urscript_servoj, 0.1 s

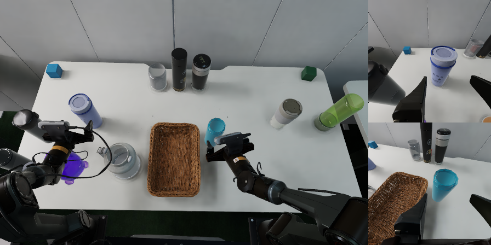R joints 45 81 -21 57 -29 -39, 291 -153 157, 77 22 -60, 27 -96 0, 97. L joints 28 91 -17 36 -49 -14, 344 380 163, 91 -1 -42, -1 -100 -1, 97. Camera 5 1 923, 42 -2 -91, 1 -100 2
servoj([0.7777, 1.4179, -0.3719, 0.9911, -0.5004, -0.6775]) # right
rq_move(2) # right
servoj([0.4934, 1.5898, -0.3048, 0.6249, -0.8531, -0.2394]) # left
rq_move(2) # left

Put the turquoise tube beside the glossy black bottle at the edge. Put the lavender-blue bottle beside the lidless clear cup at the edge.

servoj([0.7829, 1.4254, -0.3654, 1.0016, -0.5020, -0.6809]) # right
rq_move(0) # right
servoj([0.4987, 1.5995, -0.2983, 0.6306, -0.8652, -0.2410]) # left
rq_move(0) # left
